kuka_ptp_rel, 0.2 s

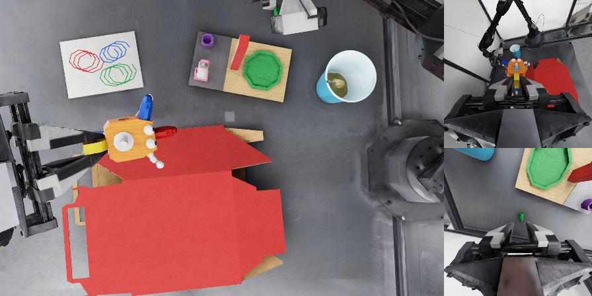R joints -49 26 -1 -4 73 -145, 329 -187 54, -7 -13 -99, -16 98 -12, 31. L joints -7 -33 27 31 43 -17, 35 105 354, 26 -82 -51, -95 -12 -29, 12. Camera 1 -9 867, 6 -7 -100, -2 -100 7

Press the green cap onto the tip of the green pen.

R: PTP_REL {A1 -1.83, A2 0.40, A3 1.83, A4 4.03, A5 -3.12, A6 -2.05}
R: GRIP(32.3)
L: PTP_REL {A1 -0.17, A2 0.04, A3 -0.01, A4 -0.06, A5 -0.01, A6 -0.06}
L: GRIP(0.0)
